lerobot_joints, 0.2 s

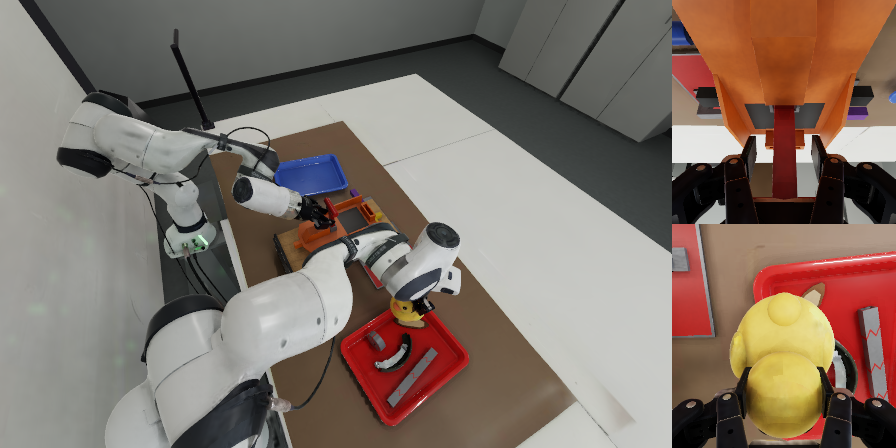R joints 13 5 -6 -112 1 118 6, 575 -330 162, 0 0 -100, 1 -100 0, 56. L joints 26 -26 -72 -134 24 158 112, 481 30 206, 71 1 -70, -1 100 1, 52. Camera 245 -528 951, 26 55 -79, 90 -43 0
{"right_j1.pos": 12.8, "right_j2.pos": 5.5, "right_j3.pos": -6.2, "right_j4.pos": -112.1, "right_j5.pos": 0.9, "right_j6.pos": 118.3, "right_j7.pos": 6.3, "right_grip.pos": 64, "left_j1.pos": 26.0, "left_j2.pos": -25.5, "left_j3.pos": -71.9, "left_j4.pos": -134.2, "left_j5.pos": 23.6, "left_j6.pos": 157.9, "left_j7.pos": 112.2, "left_grip.pos": 59}

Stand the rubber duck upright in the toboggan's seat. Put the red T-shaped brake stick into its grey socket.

{"right_j1.pos": 14.8, "right_j2.pos": 4.9, "right_j3.pos": -4.4, "right_j4.pos": -110.2, "right_j5.pos": 0.2, "right_j6.pos": 116.2, "right_j7.pos": 10.6, "right_grip.pos": 19, "left_j1.pos": 25.5, "left_j2.pos": -25.4, "left_j3.pos": -71.2, "left_j4.pos": -133.9, "left_j5.pos": 23.4, "left_j6.pos": 157.5, "left_j7.pos": 112.6, "left_grip.pos": 59}
